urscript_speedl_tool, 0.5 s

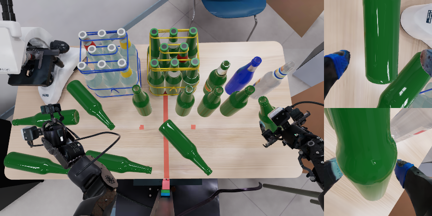R 362 725 149, -18 76 63, 75 -31 59, 64. L -429 781 145, -47 80 37, -8 -46 89, 91. Camera 873, -2 97 25, 100 2 0

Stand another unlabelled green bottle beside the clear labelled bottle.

speedl(in_tool([0.053, 0.031, 0.036, -0.07, 0.47, 0.51]), a=5) # right
rq_move(194) # right
speedl(in_tool([0.000, 0.000, 0.000, 0.00, 0.00, 0.00]), a=5) # left
rq_move(0) # left
